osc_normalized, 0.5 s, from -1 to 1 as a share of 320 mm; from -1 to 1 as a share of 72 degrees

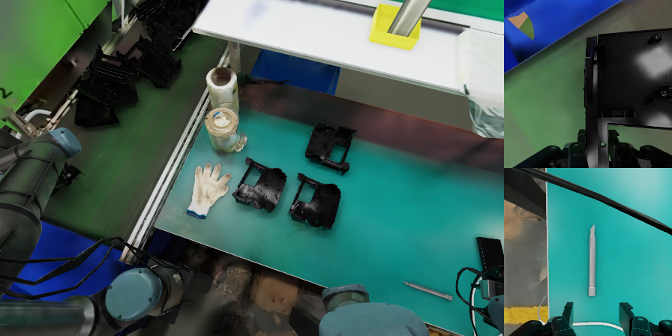R 270 -568 157, -1 -8 -100, 100 0 -1, 54. L 218 746 105, 0 -1 -100, 53 85 -1, 28. Camera 134 31 915, 37 12 -92, 31 -95 0

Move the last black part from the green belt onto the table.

[0.000, 0.000, 0.000, 0.000, 0.000, 0.000, -0.23, 0.000, -0.001, 0.072, 0.000, 0.000, 0.000, 0.99]
